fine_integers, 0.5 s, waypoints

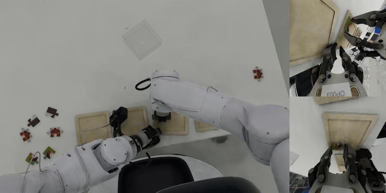R 417 -47 18, 2 0 -100, -99 15 -2, 36. L 348 -19 17, 30 -65 -70, 29 -64 71, 6. Camera 131 59 1392, 24 -4 -97, -18 -98 0
41679,-4667,1821,-20395,23780,-206,3551,34820,-1937,1658,23067,4977,2120,629

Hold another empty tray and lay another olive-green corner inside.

41730,-5049,1815,-20118,24032,-216,3235,34821,-1935,1657,23109,5003,2075,772
